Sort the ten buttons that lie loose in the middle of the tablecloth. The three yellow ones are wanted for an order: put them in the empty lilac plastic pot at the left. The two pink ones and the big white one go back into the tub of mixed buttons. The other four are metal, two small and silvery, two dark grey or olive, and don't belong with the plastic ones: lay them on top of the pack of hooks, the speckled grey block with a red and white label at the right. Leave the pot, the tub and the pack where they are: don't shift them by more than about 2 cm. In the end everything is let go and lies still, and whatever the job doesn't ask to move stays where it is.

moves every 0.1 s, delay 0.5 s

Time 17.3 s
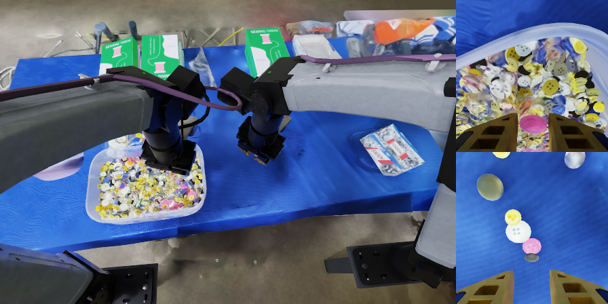C565 R520637313499600499581500442022 L472630302500600501597500476019

R500511501
R498511503
R497510504
R495508505502499502500
R496507505502499502500
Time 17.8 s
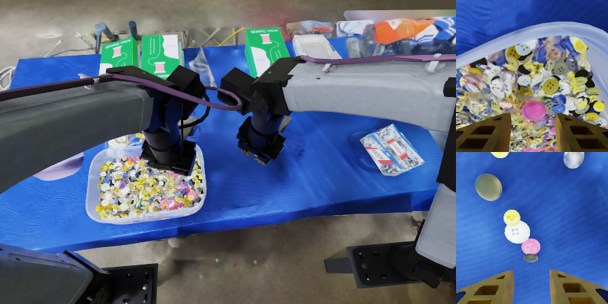C565 R520637313500600498581499442022 L472630301500600501597500476028

R496507505502500502500
R496507504
R496508504
R496508504
R496508504
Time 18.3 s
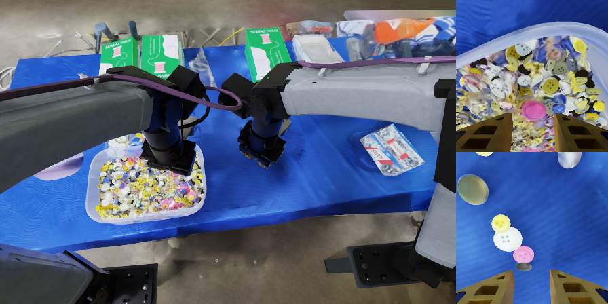C565 R521639313501600498581498442022 L472630301500600501597500476027

R497508504
R496507504
R496507504
R496507504
R496507504
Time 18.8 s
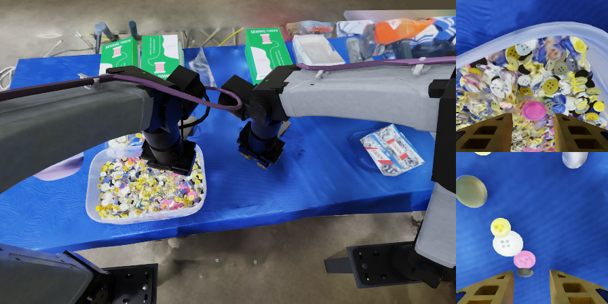C565 R521641313501600498581498442022 L472630301500600501597500476027

R496507504
R497507504
R497506503
R497506503
R497506503
R497506503
R497506503
R497506503
R497506503
R498504502501500502484
R499501501501500502484
R501501500501499500493
R503501499
R503501499
R503501499
R503501499
R503501499
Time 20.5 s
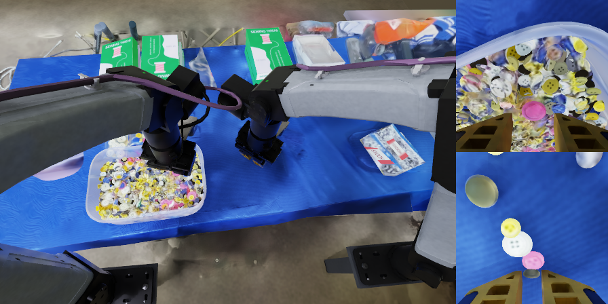C565 R519641313499600499581501442010 L472630301500600501597500476027

R503501499
R503501499
R502501499
R503501499
R503501499
R503501499
R503501499
R503493499 L500493500500501500494
R503486499 L501485500500501500494
R504472499 L507475503
R506458499500497500491 L513465505
R518451499501495500491 L519467507
R528447501502493502491 L522476504498502501500
R533449500502493503491 L520486499496502502500
R543460499501492501491 L521491499495502503500
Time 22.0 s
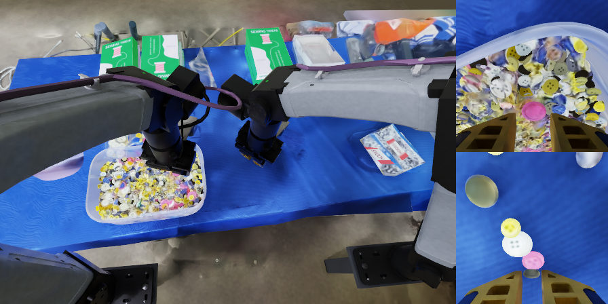C565 R520641313499600499581500442010 L472629302500600501597500476022

R547471496501491500491 L522491502496502502500
R546477494500489500491 L523491503497502502500
R546478496501488501491 L524493504498502501500
R545478498502488502491 L525494503498502501500
R542480498502488502491 L524495503498502501500
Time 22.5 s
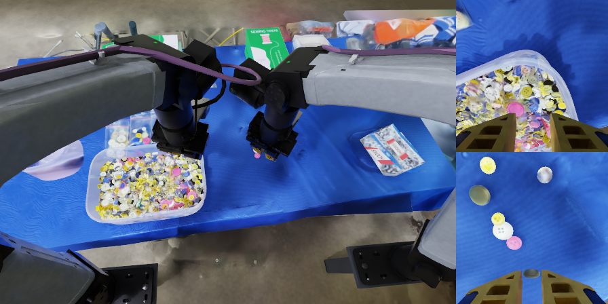C565 R528629313499600499583501445010 L480621307502600503597499475022

R542481498503487502491 L524497504498502501500
R542482498503486502491 L525497504498502502500
R542483497503486502491 L524498503498502502500
R542483499503486502491 L525499503498502502500
R543484498503486502491 L524499503498502502500
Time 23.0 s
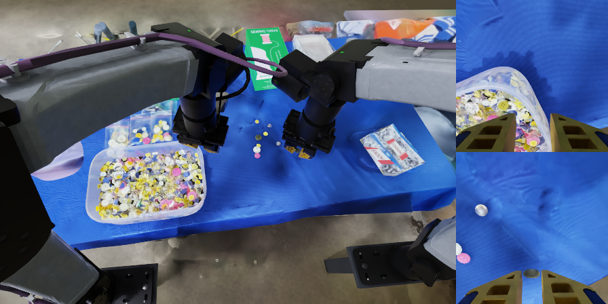C565 R546627312500600497588498452010 L490621311502600503596499473022

R542485497502486501491 L523499503498502502500
R543486496502486501491 L523500503498502502500
R543486495502485501491 L523501503498502502500
R542486495502485501491 L522501503498503502500
R542486494503485501491 L523503502498503502500
